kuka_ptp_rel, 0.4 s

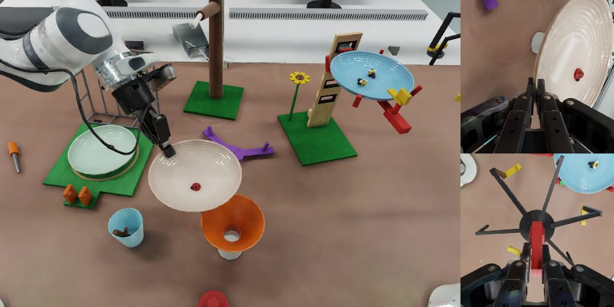R joints -7 -22 1 -94 1 72 -114, 397 -559 582, 0 0 -100, 94 34 0, 11. L joints -21 6 -14 -127 -47 115 39, 315 122 205, -50 -49 -72, -51 -51 70, 3. Camera -134 6 728, 65 -4 -76, -2 -100 3

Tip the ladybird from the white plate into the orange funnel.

R: GRIP(0.0)
L: PTP_REL {A1 -2.11, A2 -6.16, A3 -3.03, A4 -0.60, A5 10.32, A6 4.01, A7 -10.54}
L: GRIP(0.3)
